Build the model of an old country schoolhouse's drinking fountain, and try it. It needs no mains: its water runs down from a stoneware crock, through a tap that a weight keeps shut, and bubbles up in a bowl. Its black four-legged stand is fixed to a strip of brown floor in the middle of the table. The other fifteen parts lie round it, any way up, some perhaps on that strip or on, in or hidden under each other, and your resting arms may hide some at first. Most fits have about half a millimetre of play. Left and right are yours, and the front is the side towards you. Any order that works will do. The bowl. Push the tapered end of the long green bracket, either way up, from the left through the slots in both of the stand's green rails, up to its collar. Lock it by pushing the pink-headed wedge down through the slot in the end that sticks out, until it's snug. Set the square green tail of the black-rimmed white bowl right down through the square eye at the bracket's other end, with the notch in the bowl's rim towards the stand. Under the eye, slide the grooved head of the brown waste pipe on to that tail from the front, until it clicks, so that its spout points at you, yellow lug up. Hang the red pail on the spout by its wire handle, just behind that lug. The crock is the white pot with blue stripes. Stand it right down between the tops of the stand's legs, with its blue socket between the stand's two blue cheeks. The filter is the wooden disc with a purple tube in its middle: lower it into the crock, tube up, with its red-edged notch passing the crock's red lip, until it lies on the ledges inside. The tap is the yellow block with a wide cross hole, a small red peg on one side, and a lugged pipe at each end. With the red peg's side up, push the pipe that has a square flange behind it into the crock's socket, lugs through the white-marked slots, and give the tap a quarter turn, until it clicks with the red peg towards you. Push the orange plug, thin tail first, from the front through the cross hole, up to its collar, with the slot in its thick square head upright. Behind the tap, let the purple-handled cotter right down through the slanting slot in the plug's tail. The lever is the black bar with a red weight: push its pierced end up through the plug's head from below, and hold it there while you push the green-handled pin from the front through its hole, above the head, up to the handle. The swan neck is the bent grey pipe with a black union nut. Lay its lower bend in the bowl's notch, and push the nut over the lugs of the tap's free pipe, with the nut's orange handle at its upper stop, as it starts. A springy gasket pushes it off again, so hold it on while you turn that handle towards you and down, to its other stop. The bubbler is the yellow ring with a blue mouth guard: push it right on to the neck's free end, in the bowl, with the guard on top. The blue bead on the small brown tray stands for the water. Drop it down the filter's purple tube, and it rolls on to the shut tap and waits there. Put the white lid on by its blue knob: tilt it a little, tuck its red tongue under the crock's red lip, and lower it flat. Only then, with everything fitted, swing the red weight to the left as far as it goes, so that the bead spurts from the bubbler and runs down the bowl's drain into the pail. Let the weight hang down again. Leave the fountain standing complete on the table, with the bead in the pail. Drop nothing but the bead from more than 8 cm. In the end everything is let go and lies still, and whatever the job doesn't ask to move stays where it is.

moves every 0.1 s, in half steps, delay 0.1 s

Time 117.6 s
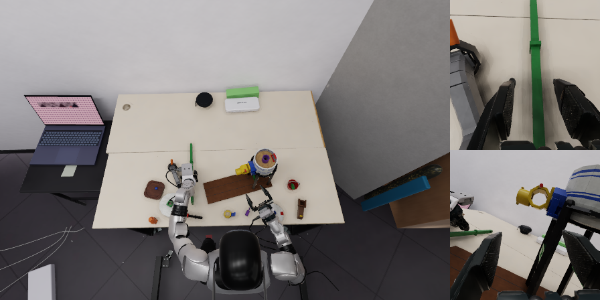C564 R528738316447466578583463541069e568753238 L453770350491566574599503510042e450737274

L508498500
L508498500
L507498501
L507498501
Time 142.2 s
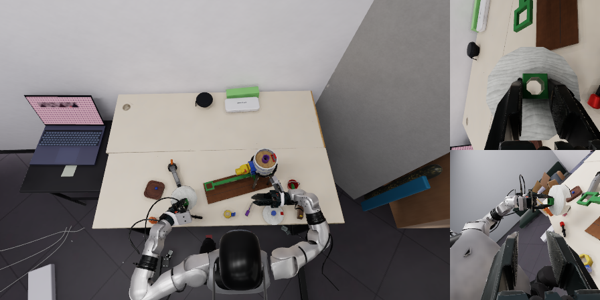C564 R521719300401492490487576564031e583727270 L457744305544553572512576436025e430714226

R459482490467472524500e456528546 L548474489527536524490
R460482494470472524500 L548476489528536523490
R465484501474476520500 L547476488528534523490
R462482501476476518500 L547476488525534523490
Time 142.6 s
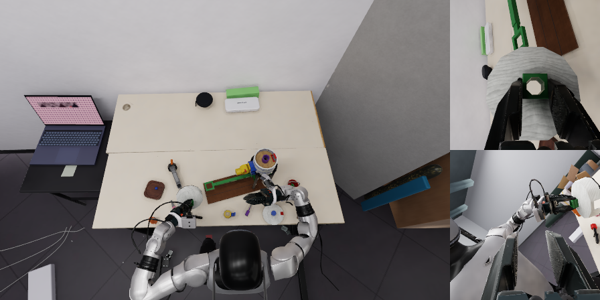C564 R515715299405478478470581550031e577730276 L463742303549550571492584446025e430714225

R465490507481482513500 L545478486525534523490
R467492510484486510500 L545478486527534524490
R469496514487488507500 L544478485527534524490
R470496515490490504500 L543480486525534526490
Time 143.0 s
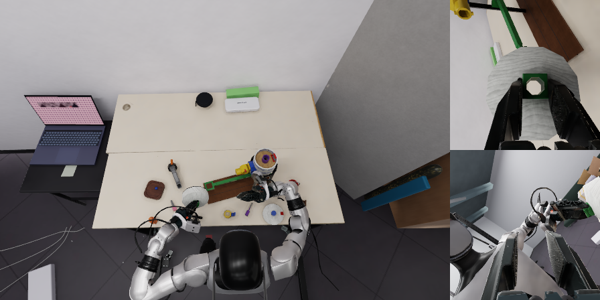C564 R509713302409469473460583539031e570730282 L470738302555549568467587464025e430714226

R473498515494492503500 L541480488525534526490
R474500514496494501500 L538482488527532527490
R474500514 L538482488527532527490
R477500514 L538482488525530526490
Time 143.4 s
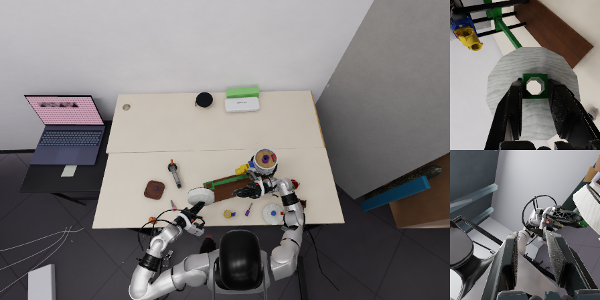C564 R506713305410468472459584536031e566728285 L475736300558549565447584485025e429714228

R479500512 L537482489525530526490
R477500511 L535482488525530526490
R480500505 L534482489527530527490
R487498498 L534482489527530527490
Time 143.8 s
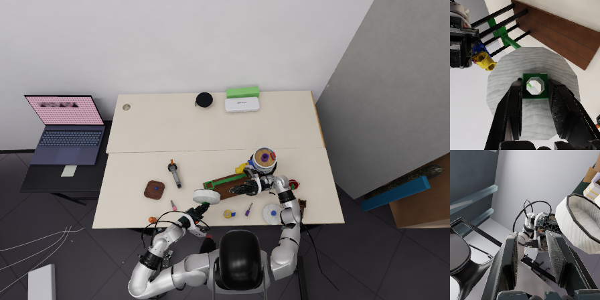C564 R503714308409468473459584536031e564727287 L480733299560549563435576504025e429713231

R492498494 L534482489525530526490
R492496494 L533484488524530524490e497498523
R492496494 L533486488522528523490e497496523
R492496494 L528492486517524520490
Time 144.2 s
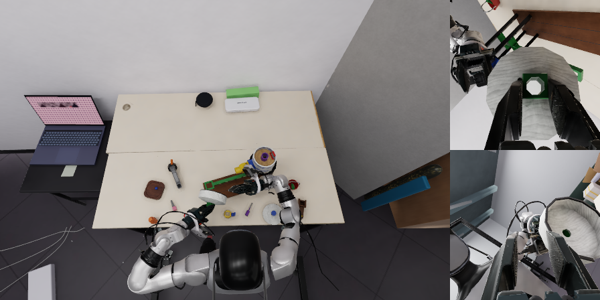C564 R503714308409468472459584536031e563727287 L485729298564547561427563527025e428712234

R494496494 L519502487508516514490
R496496496 L517500489507514510490
R497496497 L517496492508514511490
R500496497 L521496490508516514490
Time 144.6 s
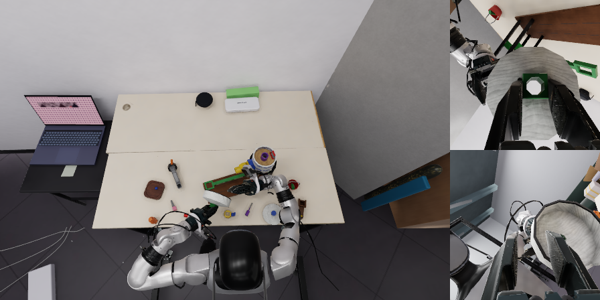C564 R503714307410468471459584536031e563727287 L488729297564550558424554537025e428710237

L518498490507516513490
L517496492508516511490
L511498494506510506490
L507498496503506503490
